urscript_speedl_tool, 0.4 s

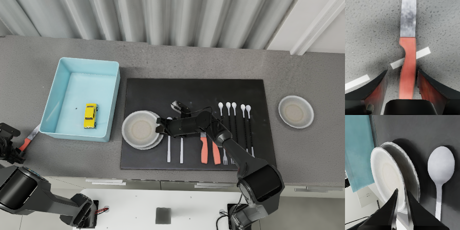R -18 873 290, -75 65 7, 64 76 -12, 13. L -556 906 211, 3 98 18, 89 6 -46, 46. Camera 921, 3 93 38, 100 -3 0

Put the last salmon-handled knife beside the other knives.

speedl(in_tool([0.006, 0.001, -0.060, -0.01, 0.01, -0.02]), a=5) # right
rq_move(225) # right
speedl(in_tool([0.001, 0.000, 0.000, 0.01, 0.00, 0.01]), a=5) # left
rq_move(255) # left
